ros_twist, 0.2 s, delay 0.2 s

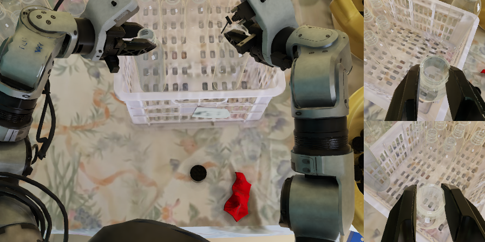R 440 22 292, 43 66 -61, 82 -58 -4, 23. L 387 155 283, 54 -59 -60, -71 -70 4, 24. Camera 106 4 784, 32 10 -94, 31 -95 0

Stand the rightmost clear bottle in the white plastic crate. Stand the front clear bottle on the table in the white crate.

right_twist: {linear: {x: -0.004, y: 0.000, z: -0.173}, angular: {x: -0.02, y: 0.00, z: -0.06}}
right_gripper: {position: 0.013}
left_twist: {linear: {x: -0.001, y: 0.000, z: -0.167}, angular: {x: 0.00, y: -0.01, z: -0.04}}
left_gripper: {position: 0.013}
